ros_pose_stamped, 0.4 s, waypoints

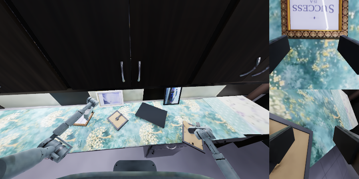R 457 -650 92, 44 -68 -58, -29 -72 63, 73. L 594 521 74, 3 37 -93, 100 -8 0, 88. Base. Camera 119 0 858, 77 0 -64, 0 -100 0
right_pose: {position: {x: 0.4569, y: -0.6495, z: 0.0919}, orientation: {x: 0.888, y: -0.049, z: 0.270, w: 0.369}}
right_gripper: {position: 0.0726}
left_pose: {position: {x: 0.5945, y: 0.5207, z: 0.0736}, orientation: {x: -0.722, y: -0.665, z: -0.140, w: 0.127}}
left_gripper: {position: 0.0879}
base: {forward: 0.0000, left: 0.0000, turn_left: 0.000}

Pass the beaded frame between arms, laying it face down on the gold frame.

right_pose: {position: {x: 0.4376, y: -0.6595, z: 0.0955}, orientation: {x: 0.861, y: 0.014, z: 0.297, w: 0.413}}
left_pose: {position: {x: 0.5945, y: 0.5208, z: 0.0736}, orientation: {x: -0.722, y: -0.665, z: -0.140, w: 0.127}}
base: {forward: 0.0000, left: 0.0000, turn_left: 0.002}
